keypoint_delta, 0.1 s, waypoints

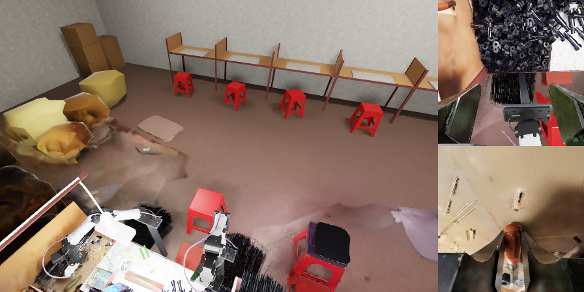R -919 1510 513, 4 98 -17, -99 2 -15, 20. L -53 1190 297, -18 86 -47, -91 3 40, 87. Camera 1500, 0 67 74, 100 0 0

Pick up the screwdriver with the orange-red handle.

R517492501480499491520498498 L500500500
